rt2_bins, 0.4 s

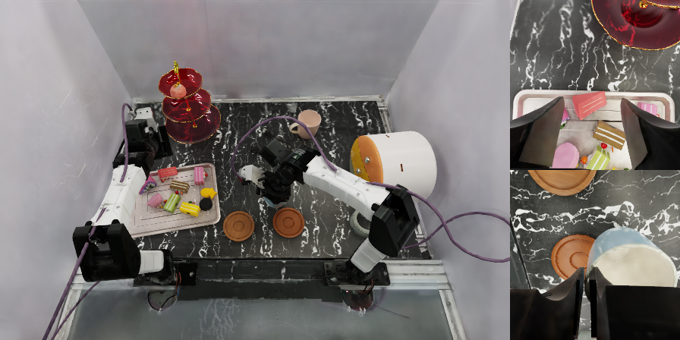R 203 -44 134, -2 41 -91, 100 -5 -5, 6. L 379 346 178, 79 16 -60, 21 -98 1, 60. Camera -168 -4 953, 51 2 -86, 0 -100 -2

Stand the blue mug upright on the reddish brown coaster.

0 103 156 129 128 129 184 255 98 136 106 128 132 154 91
